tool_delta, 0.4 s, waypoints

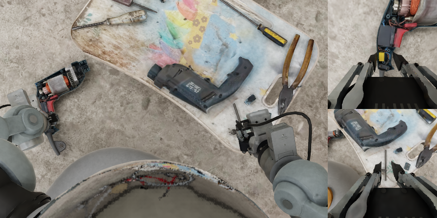R 195 924 154, -16 82 54, 96 0 29, 26. L -365 1185 193, -9 98 17, 92 2 39, 43. Camera 960, 0 98 20, 100 0 0

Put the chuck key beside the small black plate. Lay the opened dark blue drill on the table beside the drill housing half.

R529416492514499479513 L503474501493508540457
